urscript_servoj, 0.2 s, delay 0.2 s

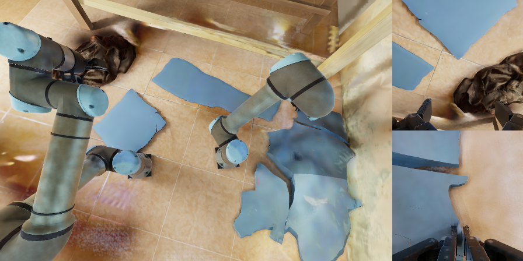R joints 22 -58 105 -150 -105 -38, 294 -851 22, -17 -29 -94, 50 80 -33, 9. L joints 73 -128 112 -104 -82 -15, 369 340 439, 51 0 -86, -1 100 -1, 88. Camera -113 -10 980, 30 -8 -95, -11 -99 5
servoj([0.3762, -1.0189, 1.8360, -2.6160, -1.8404, -0.6568]) # right
rq_move(228) # right
servoj([1.2769, -2.2280, 1.9475, -1.8121, -1.4355, -0.2610]) # left
rq_move(0) # left

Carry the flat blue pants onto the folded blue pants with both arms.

servoj([0.3546, -1.0505, 1.7965, -2.4988, -1.7927, -0.6693]) # right
rq_move(255) # right
